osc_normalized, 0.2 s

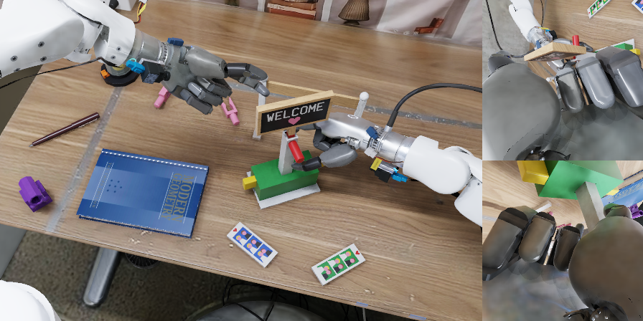R 532 57 108, -30 65 -70, -90 -44 -3, 39, tips -46 -140 236, -43 -187 235, -11 -138 135, 9 -142 131, 21 -151 119. L 520 133 298, -34 -94 -11, 37 -2 -93, 79, tips -66 127 230, -67 220 229, -18 148 133, 0 151 127, 13 162 117. Camera 28 57 903, 51 11 -86, 20 -98 0

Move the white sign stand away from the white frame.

[-0.010, 0.021, -0.029, 0.000, 0.000, 0.000, 0.13, 0.000, 0.000, 0.000, 0.000, 0.000, 0.000, 0.000, 0.000, 0.000, 0.000, 0.000, 0.000, 0.000, 0.000, 0.000, 0.000, 0.000, 0.000, 0.000, 0.000, 0.000, -0.70, 0.000, 0.000, 0.000, 0.000, 0.000, 0.000, 0.000, 0.000, 0.000, 0.000, 0.000, 0.000, 0.000, 0.000, 0.000]
